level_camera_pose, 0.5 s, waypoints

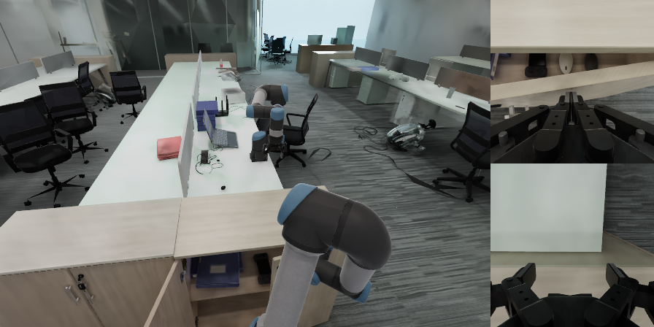R 175 750 1272, 0 100 0, 99 0 13, 85. L 283 960 729, -5 90 42, 99 0 14, 1. Camera 1342, 0 53 85, 100 0 0
R544687568500600500599500513085 L571740432495590542599500514001

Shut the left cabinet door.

R544687568500600500599500514085 L568741439494591542599500514000
